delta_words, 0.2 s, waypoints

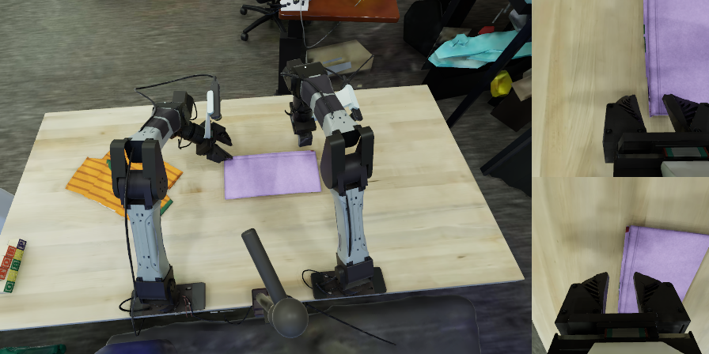R 98 764 571, 6 100 8, 16 6 -98, 38. L -131 802 555, 69 72 9, 9 3 -100, 40. Camera 851, -1 87 48, 100 1 0

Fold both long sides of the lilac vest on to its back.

R right 5 down 15 near 10 tipnear 4 cw 3 tipleft 3 open 1 L right 5 near 10 tipnear 3 cw 1 tipright 1 close 1
